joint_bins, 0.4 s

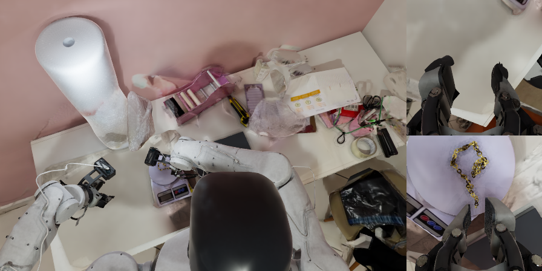R joints 0 -100 -26 -61 3 1 53, 403 143 58, 9 23 -97, 95 -30 2, 17. L joints 16 23 -8 -131 9 -22 -49, 269 373 215, 28 -25 -93, -67 -74 0, 45. Camera 52 47 1295, 37 -2 -93, -2 -100 1

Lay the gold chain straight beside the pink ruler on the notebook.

122 128 131 131 121 127 129 34 128 128 128 128 128 128 128 98
